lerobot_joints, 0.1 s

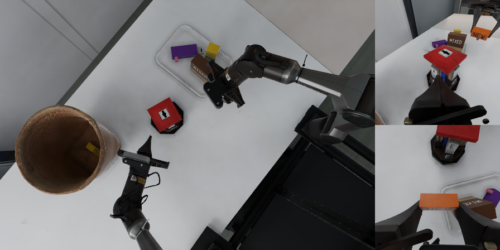R joints 17 102 -79 17 60 -70, 369 -147 148, 12 28 -95, 97 -24 6, 60. L joints -1 117 -65 88 -58 -49, 437 114 137, 39 -84 -38, -91 -41 -3, 0. Camera 335 44 938, 5 -6 -100, -77 -64 0
{"right_j1.pos": 17.5, "right_j2.pos": 102.4, "right_j3.pos": -78.5, "right_j4.pos": 17.5, "right_j5.pos": 59.8, "right_j6.pos": -70.4, "right_grip.pos": 60, "left_j1.pos": -1.1, "left_j2.pos": 116.6, "left_j3.pos": -64.5, "left_j4.pos": 87.7, "left_j5.pos": -58.3, "left_j6.pos": -48.8, "left_grip.pos": 0}

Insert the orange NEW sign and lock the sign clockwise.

{"right_j1.pos": 19.3, "right_j2.pos": 104.4, "right_j3.pos": -83.1, "right_j4.pos": 26.6, "right_j5.pos": 58.2, "right_j6.pos": -71.7, "right_grip.pos": 19, "left_j1.pos": -1.4, "left_j2.pos": 116.7, "left_j3.pos": -64.3, "left_j4.pos": 87.4, "left_j5.pos": -58.7, "left_j6.pos": -49.2, "left_grip.pos": 0}
